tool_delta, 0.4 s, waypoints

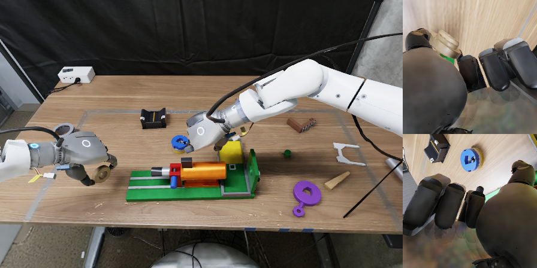R -2 537 435, -1 84 55, 100 0 1, 63, tips -65 -130 229, -62 -205 229, -27 -140 130, -8 -146 122, 9 -152 116. L -306 564 357, -26 95 17, 56 1 83, 51, tips -64 142 220, -67 207 219, -28 152 127, -8 158 118, 9 162 111. Camera 642, -1 74 67, 100 2 0

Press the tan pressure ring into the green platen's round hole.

R493498486508500488503t500499500i500500500 L463606496479503561492i500501500m500500500r500500500
